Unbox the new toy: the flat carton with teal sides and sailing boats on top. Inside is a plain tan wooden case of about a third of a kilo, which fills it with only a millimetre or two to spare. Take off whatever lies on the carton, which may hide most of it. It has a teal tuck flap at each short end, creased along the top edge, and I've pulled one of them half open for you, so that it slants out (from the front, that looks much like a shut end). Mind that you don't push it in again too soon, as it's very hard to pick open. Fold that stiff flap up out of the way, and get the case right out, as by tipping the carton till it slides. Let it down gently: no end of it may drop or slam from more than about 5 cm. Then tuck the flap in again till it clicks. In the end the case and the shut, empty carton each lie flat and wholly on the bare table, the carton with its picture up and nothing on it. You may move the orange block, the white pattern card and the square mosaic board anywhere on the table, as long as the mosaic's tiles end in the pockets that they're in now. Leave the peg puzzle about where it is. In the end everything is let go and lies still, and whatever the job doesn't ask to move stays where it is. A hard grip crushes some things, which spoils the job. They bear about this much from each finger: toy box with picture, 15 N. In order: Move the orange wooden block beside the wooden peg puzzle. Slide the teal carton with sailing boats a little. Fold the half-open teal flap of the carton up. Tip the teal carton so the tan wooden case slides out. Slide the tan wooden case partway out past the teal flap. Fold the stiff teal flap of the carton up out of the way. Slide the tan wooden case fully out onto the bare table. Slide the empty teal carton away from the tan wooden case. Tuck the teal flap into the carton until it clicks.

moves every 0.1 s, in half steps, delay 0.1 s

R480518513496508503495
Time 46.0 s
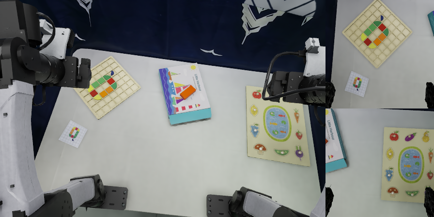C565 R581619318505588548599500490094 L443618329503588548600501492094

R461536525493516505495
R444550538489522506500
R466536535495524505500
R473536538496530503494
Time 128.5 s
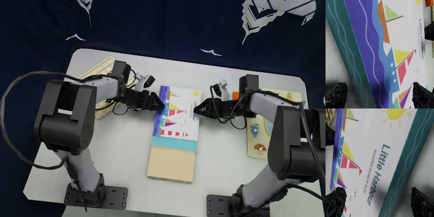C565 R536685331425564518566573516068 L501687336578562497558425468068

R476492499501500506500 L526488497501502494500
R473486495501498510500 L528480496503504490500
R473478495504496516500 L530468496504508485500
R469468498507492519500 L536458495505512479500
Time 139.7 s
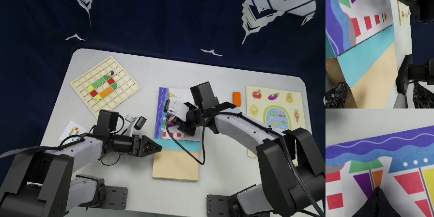C565 R512686321444581517529500596000 L499682297591540498539411474069

R519528489491504491500 L501498524506498503500
R519528489491504491500 L501500520504498503500
R519528489491504491500 L499500520504498503500
R519528489491504491500 L499500520504498503500
R519528489491504491500 L501500520504498503500
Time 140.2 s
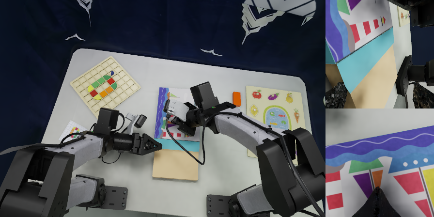C565 R512686321444581517529500596000 L499682297591540498539411474069

R519526489491504491500 L500500518506498503500
R519528489491504491500 L498500514506498503500
R519528489491504491500 L500500514506498503500
R519528489491504491500 L500500512506498503500
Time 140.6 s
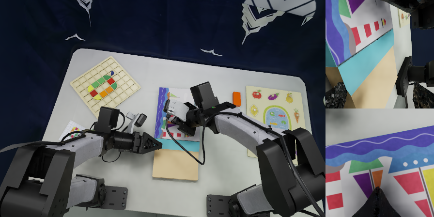C565 R512686321444581517529500596000 L499682298591541498539412474069

R519528489491504491500 L499500510
R519528489491504491500 L499500506
R519528489491504491500 L499502504
R519528489491504491500
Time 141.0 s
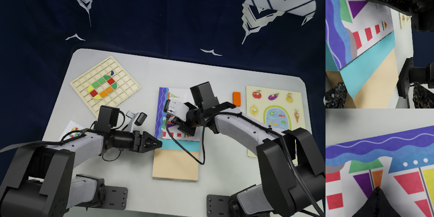C565 R512686321444581517529500596000 L499682299591542499540412473069

R519528489491504491500
R519528489491504491500
R519528489491504491500
R519528489491504491500
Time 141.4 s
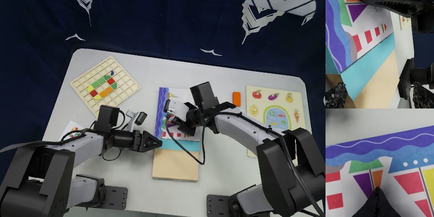C565 R512686321444581517529500596000 L499681300591542500540413471069

R519528489491504491500 L499502496
R519528489491504491500 L501500496
R519528489491504491500 L503496494498500498500
R519528489491504491500 L505494493
R519528489491504491500 L507490491499502496500
R519528489491504491500 L511490490
R519528489491504491500 L512488486
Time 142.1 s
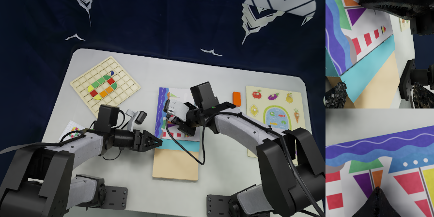C565 R512686321444581517529500596000 L499681301591541501540413470069

R519528489491504491500 L514488484497502494500
R519528489491504491500 L516486482499504494500
R519528489491504491500 L519482477499506490500
R519528489491504491500 L521480475499506490500
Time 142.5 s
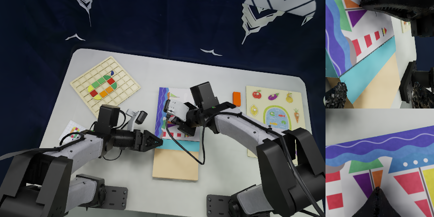C565 R512686321444581517529500596000 L500681301590544503543414471069

R519528489491504491500 L521480475498508488500
R519528489491504491500 L519480475498510488500
R519528489491504491500 L519480475496512486500
R519528489491504491500 L519480475496512486500
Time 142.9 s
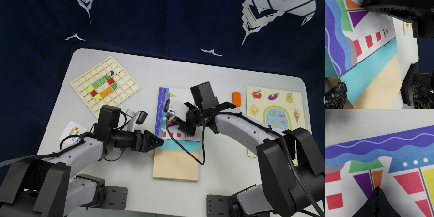C565 R512686321444581517529500596000 L500681301589545505544415471069

R519528489491504491500 L519480475496512486500
R519528489491504491500 L519480475496512486500
R519526489491504491500 L519480475496512486500
R519528489491504491500 L519480475496512486500
R519528489491504491500 L509486479496510486500
R519528489491504491500 L500492482494510489500
R519528489491504491500 L492498483490508489500
R519528489491504491500 L488502483487506490500
R517528490491504491500 L490500485485504494500
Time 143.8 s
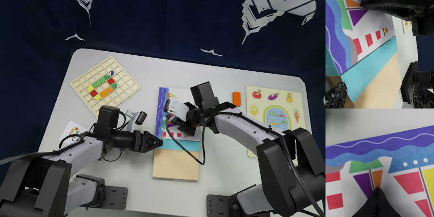C565 R512686321444581517529500596000 L499682301590544504543414471069

R519528489491504491500 L494500487477502493500
R519528489491504491500 L498502488469498492500
R519528489491504491500 L501506490459494491500
R519528489491504491500 L505506489452490490500
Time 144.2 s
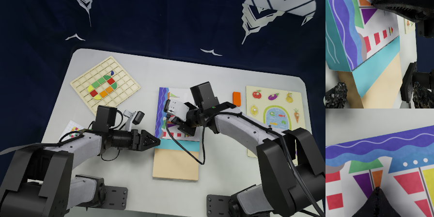C565 R512686321444581517529500596000 L497683301590544503544413478069

R517528490491504491500 L509500491456492490500
R519528489491504491500 L511496492462492491500
R519528489491504491500 L514492496475496491500
R519528489491504491500 L518490496483498490500
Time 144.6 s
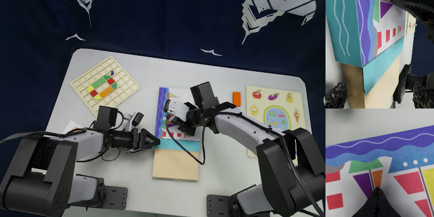C565 R512686321444581517529500596000 L497685301590544501544410494069

R517528490491504491500 L515490494487500492500
R519528489491504491500 L513490492489502491500
R519528489491504491500 L509494489489502493500
R519528489491504491500 L509494489489502493500
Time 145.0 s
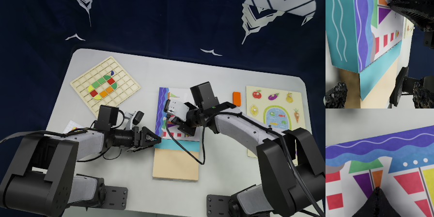C565 R512686321444581517529500596000 L498684301590543502543410495069

R519528489491504491500 L508494487489502493500
R519528489491504491500 L508494487489502493500
R519528489491504491500 L506496487491502493500
R519528489491504491500 L505498489493502495500
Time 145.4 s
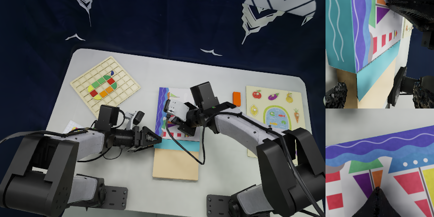C565 R512686321444581517529500596000 L499684301591542500542409497069

R519526489491504491500 L503500492494502497500
R517528490491504491500 L501502492
R517528490491504491500 L499502494
R519528489491504491500 L497502496
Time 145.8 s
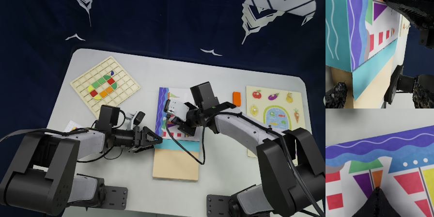C565 R512686321444581517529500596000 L500683300592540499540408499069

R519528489491504491500 L497504496
R519528489491504491500 L497504496
R519528489491504491500 L497504496
R519528489491504491500 L497502496
R519528489491504491500 L497502496
R519528489491504491500
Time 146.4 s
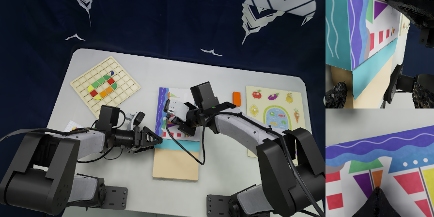C565 R512686321444581517529500596000 L500683300592540498540408500069

R517528490491504491500
R519528489491504491500
R519528489491504491500
R519528489491504491500
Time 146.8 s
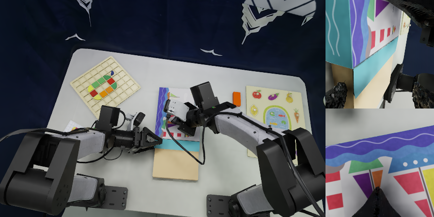C565 R512686321444581517529500596000 L499684300592540498540408500069

R519528489491504491500 L504496501
R519528489491504491500 L506494501
R517528490491504491500 L506488503502500500500
R519528489491504491500 L509484505504500497500
R519528489491504491500 L509478507
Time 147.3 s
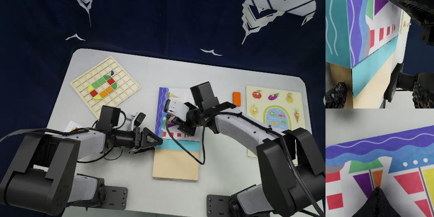C565 R512686321444581517529500596000 L500683299592540497540408499069

R517528490491504491500 L509474507503500494500
R519528489491504491500 L513468506505502491500
R519526489491504491500 L515462506507502489500
R517528490491504491500 L517458506507504489500
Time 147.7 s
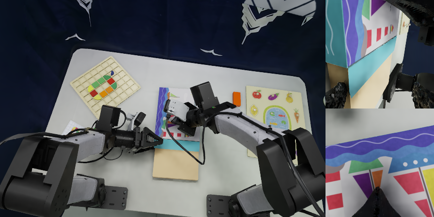C565 R512686321444581517529500596000 L500683299591540498540409500069

R519528489491504491500 L517454506508504487500
R519528489491504491500 L517456506508506487500
R519528489491504491500 L517458506508506487500
R519528489491504491500 L517460506508506487500
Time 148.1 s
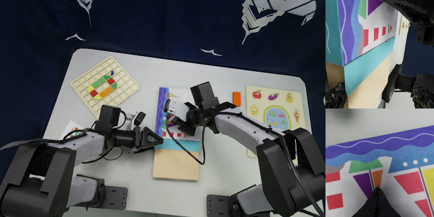C565 R512686321444581517529500596000 L500682299591541499541409500069

R517528490491504491500 L517462506506506487500
R519528489491504491500 L517462506506506487500
R519528489491504491500 L517462506506506485500
R517528490491504491500 L515462506508506485500
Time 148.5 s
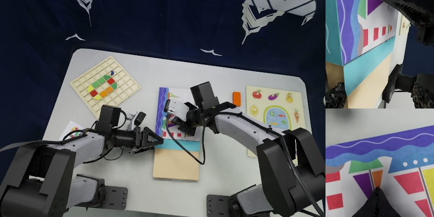C565 R512686321444581517529500596000 L500681299591542499542409500069

R517528490491504491500 L515464506508506485500
R517528490491504491500 L513466506508506487500
R517528490491504491500 L513470506508506487500
R517528490491504491500 L511470507510506487500
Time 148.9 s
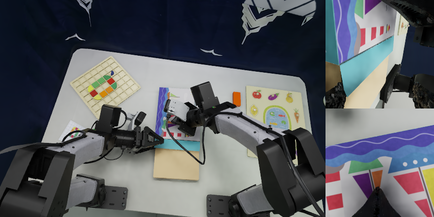C565 R512686321444581517530500596000 L501681299591541499541409501070

R517528490491504491500 L511470507510506487500
R517528488491504491500 L511470507510508487500
R517528488491504491500 L511466507510508487500
R517528488491504491500 L511462509512508486500
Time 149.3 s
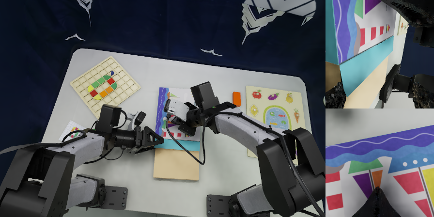C565 R512686321444581517530500596000 L501681299591541499541409502070

R517528490491504491500 L511458509512508486500
R517528488491504491500 L511454509512508486500
R517526488491504491500 L511458509510508487500
R517528488491504491500 L511462509511508489500
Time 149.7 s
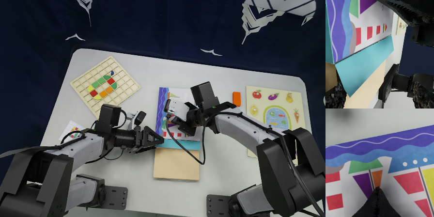C565 R512686321444581517530500596000 L501679299592540499540408501070

R517528488491504491500 L511466509509506489500
R517528488491504491500 L509470509509506489500
R517528488491504491500 L509470509509506489500
R517528488491504491500 L509472509509506489500
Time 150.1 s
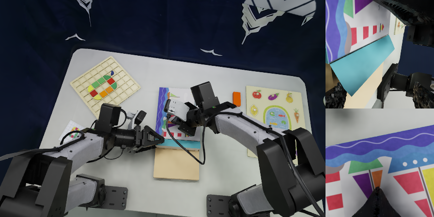C565 R513686321444581517530500596000 L501678299592540498540408500070

R517528488491504491500 L509472509509506489500
R517528488491504491500 L509472509509506491500
R517528488491504491500 L509472509509506491500
R517528488491504491500 L509474509509506491500
R517528488491504491500 L509474509509506491500
R515508494495504493500 L495496511508500501500
R514490498499504494500 L481520513506494513500
R524466495499502494500 L465520511504494518500
R533440492499502496500 L449522509505496520500
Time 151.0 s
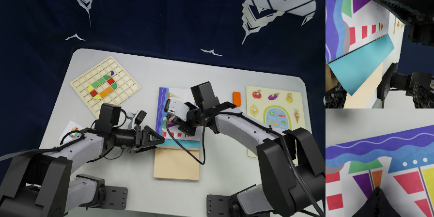C565 R513686321444581517530500596000 L501678299592539498539408499070

R549428475500496502500 L446514507507500523492
R553420461503490508500 L451508498508506529492
R546434452501486510500 L461512483504510530486
R541454426496478515500 L469514478505512536484
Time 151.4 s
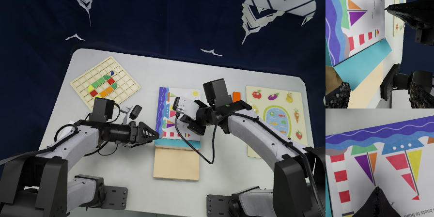C565 R522676320444580521530495595000 L497673302591541499541409488058

R538470406492474517500 L475520477506514542484
R539478398490472519500 L477522481506514546484
R522482388491470523500 L492528485509514551484
R507486384493468525500 L502536488512512557484
